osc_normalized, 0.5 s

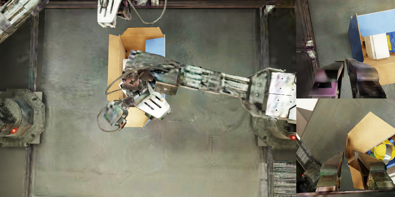R 10 -11 186, -46 -16 -87, 59 68 -43, 21. L 291 56 222, -8 -39 -92, -98 18 1, 0. Camera -11 -10 848, 10 1 -99, 1 -100 -1

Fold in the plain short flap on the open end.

[0.000, 0.000, 0.000, 0.000, 0.000, 0.000, 0.17, -0.267, -0.145, -0.145, 0.001, 0.003, -0.001, 1.00]
